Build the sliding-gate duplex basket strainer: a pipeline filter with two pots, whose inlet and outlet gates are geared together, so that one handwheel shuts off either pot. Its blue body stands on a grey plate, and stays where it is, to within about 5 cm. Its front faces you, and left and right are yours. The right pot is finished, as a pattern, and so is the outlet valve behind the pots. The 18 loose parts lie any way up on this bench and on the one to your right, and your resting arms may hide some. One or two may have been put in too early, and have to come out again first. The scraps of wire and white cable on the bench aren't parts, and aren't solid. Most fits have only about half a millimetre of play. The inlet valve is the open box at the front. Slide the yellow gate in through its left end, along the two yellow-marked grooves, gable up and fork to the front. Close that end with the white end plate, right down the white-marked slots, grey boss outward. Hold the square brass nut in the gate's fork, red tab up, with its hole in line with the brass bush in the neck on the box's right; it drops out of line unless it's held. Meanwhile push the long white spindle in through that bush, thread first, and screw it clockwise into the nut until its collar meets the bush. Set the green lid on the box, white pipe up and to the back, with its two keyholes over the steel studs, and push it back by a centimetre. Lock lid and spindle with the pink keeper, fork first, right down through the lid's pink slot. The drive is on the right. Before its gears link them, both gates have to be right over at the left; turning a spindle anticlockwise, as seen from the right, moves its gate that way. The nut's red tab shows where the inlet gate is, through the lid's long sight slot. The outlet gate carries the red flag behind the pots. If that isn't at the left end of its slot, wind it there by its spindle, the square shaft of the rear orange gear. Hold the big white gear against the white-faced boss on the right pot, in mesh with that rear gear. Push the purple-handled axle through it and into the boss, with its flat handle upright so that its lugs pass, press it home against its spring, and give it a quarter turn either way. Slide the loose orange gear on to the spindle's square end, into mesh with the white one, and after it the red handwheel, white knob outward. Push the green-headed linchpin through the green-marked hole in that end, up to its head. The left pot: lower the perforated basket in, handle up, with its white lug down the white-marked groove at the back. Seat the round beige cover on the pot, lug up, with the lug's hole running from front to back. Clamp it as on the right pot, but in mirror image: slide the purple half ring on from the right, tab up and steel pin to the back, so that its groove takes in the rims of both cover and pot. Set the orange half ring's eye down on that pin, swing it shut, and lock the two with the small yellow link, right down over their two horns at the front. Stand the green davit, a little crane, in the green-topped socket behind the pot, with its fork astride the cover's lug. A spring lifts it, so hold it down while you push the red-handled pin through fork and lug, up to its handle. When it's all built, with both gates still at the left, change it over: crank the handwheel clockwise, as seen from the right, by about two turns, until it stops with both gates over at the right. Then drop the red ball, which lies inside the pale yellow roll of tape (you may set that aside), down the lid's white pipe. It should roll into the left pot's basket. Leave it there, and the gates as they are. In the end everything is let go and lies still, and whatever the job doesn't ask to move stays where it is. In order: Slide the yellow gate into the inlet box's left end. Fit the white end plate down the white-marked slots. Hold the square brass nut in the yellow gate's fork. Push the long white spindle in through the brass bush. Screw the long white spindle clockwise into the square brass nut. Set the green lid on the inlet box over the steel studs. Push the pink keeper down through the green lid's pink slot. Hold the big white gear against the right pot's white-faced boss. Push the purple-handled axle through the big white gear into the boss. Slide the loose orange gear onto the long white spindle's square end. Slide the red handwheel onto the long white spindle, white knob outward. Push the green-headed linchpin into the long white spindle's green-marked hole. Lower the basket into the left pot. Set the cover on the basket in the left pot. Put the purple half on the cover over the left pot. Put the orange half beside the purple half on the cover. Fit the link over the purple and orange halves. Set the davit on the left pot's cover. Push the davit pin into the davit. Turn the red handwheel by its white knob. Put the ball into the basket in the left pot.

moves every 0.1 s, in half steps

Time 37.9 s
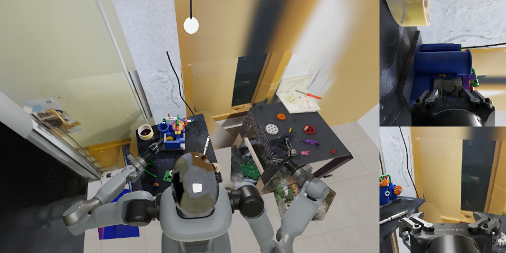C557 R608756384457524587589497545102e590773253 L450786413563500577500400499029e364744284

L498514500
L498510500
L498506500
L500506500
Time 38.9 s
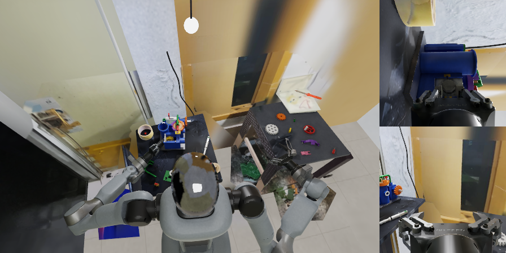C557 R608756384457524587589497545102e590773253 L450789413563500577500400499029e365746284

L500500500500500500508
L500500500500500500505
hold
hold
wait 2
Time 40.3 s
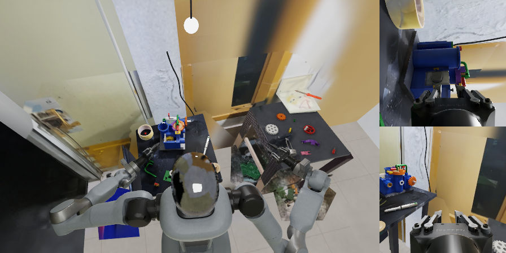C557 R601756387443529577576484562027e604763254 L443782402568500573504400496028e358727283

R470508518500472482500e570438514 L490492483517524524491
R470518516498474482500 L492490481517524522500
R468518518500474482500 L492492479517524522500
R466516520500472482500e560446535 L492494479517524522500
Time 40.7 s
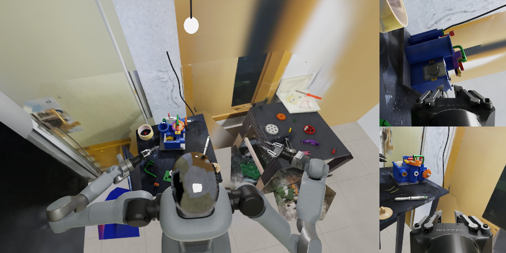C557 R595759390434537565560474576027e616754260 L443780396581504559519404481023e357722285

R466514522500472482500e563436537 L492494479519522522500
R466520520498472482500 L491494475519522522500
R464522520500472482500 L493494473517524524500
R464520522500472482500 L493494473517524524500
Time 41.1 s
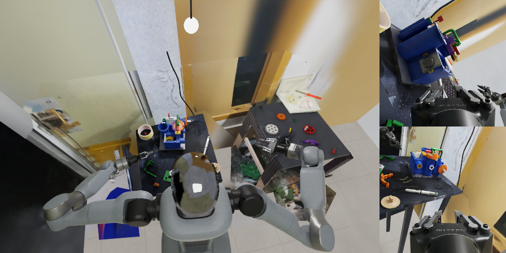C557 R587762395427546551539467586027e627743269 L442780390589512544530411464023e357718286

R462520522500474482500e549434557 L495494472519524522500
R462520522502474480500e545426559 L495496470516524520500
R460526521500472480500 L493496471517524522500
R462526522498472482500 L493496471519524522500
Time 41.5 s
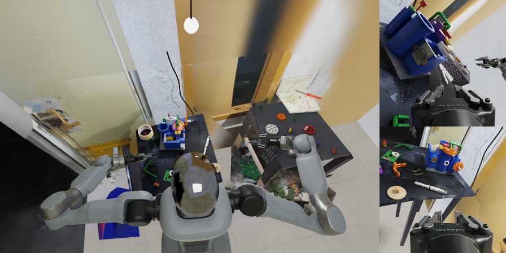C557 R579766399426556537517463591027e636729282 L441780383593522529535422448023e356713287

R463526524500472482500 L494496468519526522500
R461524525500472482500 L496498466519526522500
R461526525500474480500 L498496466519524522500
R461524525502474480500 L498498464517524522500
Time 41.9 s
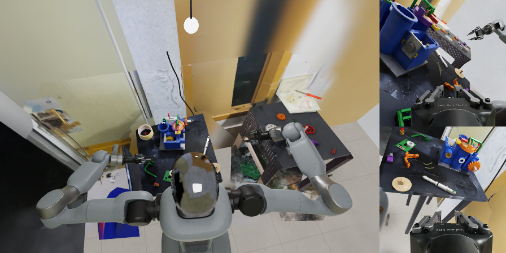C557 R572770404427564525497461592027e640716297 L440780376593534517536435434023e356709288

R458528521500472480500 L500498464516526520500
R460530521498472480500 L500498466518526520500
R460530523500472482500 L498500466519526522500
R460530523500474482500 L498500464519526522500
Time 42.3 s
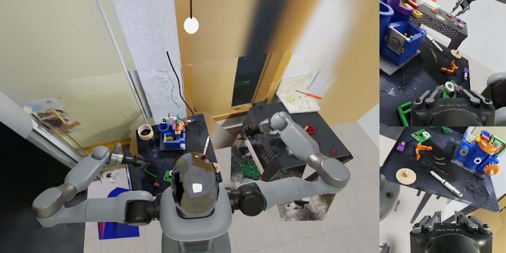C557 R563775409433573511473462588027e638699317 L439781368588547505532449420023e356703288

R458530521500474480500 L500500464516526520500
R458528521500472480500 L502502462517526522500
R458526521500472482500 L502502464519526522500
R458526523502472482500 L502504464517526522500
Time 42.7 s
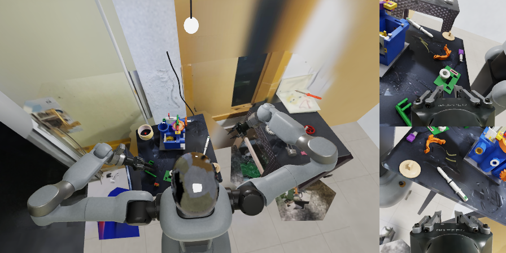C557 R553781413444583497449468580027e628688338 L438783360577563495521467408023e357692288

R456526523502472480500 L502506464516526520500
R454526523502472480500 L500506468518528520500
R454524521500472482500 L500508468517528522500
R458524519500474482500e440498569 L503506470517526522500
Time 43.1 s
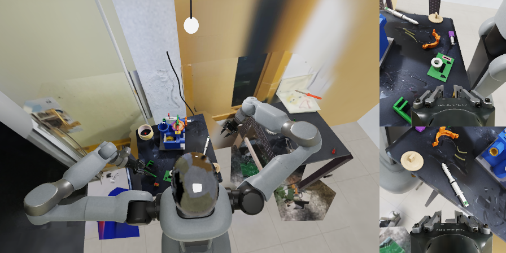C557 R544786418458590488430476567027e616683354 L436785353564576490507481402023e359685287

R458524519502474482500e441502565 L503506470518526520500
R454522517502472482500 L503508470518526520500
R453520515500472482500 L503510470516526520500
R455520515500474482500 L505510469516526520500
